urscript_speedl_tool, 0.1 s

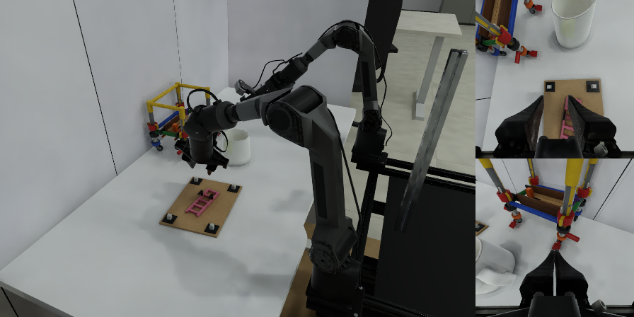R -27 572 1130, -80 59 -10, -11 1 99, 0. L -97 557 815, -7 88 47, 93 23 -30, 43. Camera 643, 0 55 84, 100 0 0

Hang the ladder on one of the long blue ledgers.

speedl(in_tool([0.000, 0.000, 0.000, 0.00, 0.00, 0.00]), a=5) # right
rq_move(255) # right
speedl(in_tool([-0.021, 0.014, -0.015, -0.03, -0.04, 0.15]), a=5) # left
rq_move(140) # left
